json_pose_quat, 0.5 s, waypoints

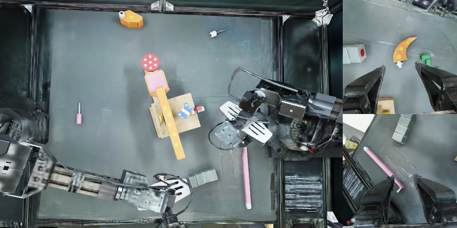R -30 -225 124, -60 6 -80, 63 65 -42, 34. L -183 -13 71, -16 -6 -99, -30 95 -1, 57. Camera 10 10 846, 5 -6 -100, 1 -100 6
{"right": {"position": [-0.030, -0.225, 0.124], "rotation": [0.302, -0.403, -0.858, 0.104], "gripper": 0.034}, "left": {"position": [-0.183, -0.013, 0.071], "rotation": [0.083, 0.151, -0.985, 0.016], "gripper": 0.057}}

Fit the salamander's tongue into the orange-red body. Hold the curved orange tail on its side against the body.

{"right": {"position": [-0.069, -0.273, 0.100], "rotation": [0.182, -0.143, -0.970, 0.070]}, "left": {"gripper": 0.058}}
